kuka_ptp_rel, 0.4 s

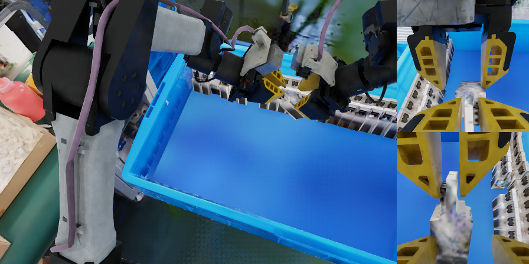R joints 13 134 92 -37 -43 -70, 428 -17 193, -1 70 -71, 100 -2 -4, 46. L joints -7 133 83 -25 65 72, 420 31 218, 0 -91 -41, -100 -1 2, 14. Camera 56 14 745, 40 25 -88, 28 -95 -14

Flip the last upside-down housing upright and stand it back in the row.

R: PTP_REL {A1 -5.20, A2 -3.23, A3 1.31, A4 -9.27, A5 -0.80, A6 -7.21}
R: GRIP(45.9)
L: PTP_REL {A1 1.28, A2 1.03, A3 8.88, A4 -14.40, A5 -7.22, A6 7.62}
L: GRIP(0.0)
